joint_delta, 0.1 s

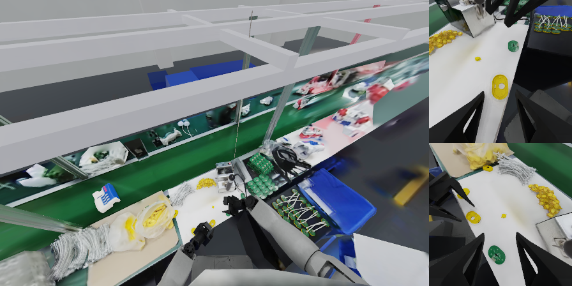R joints -5 -21 39 70 12 -1 44, 418 -3 89, 10 72 -68, 99 -13 1, 58. L joints -21 15 -21 -73 -9 -9 13, 318 94 22, 63 -51 -59, -67 -74 -7, 58. Torso joints -30. Base. Camera 157 60 1028, 65 0 -76, -1 -100 0

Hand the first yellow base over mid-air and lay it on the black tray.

R500500500500500500500499 L510491498511499500496499 B500500500
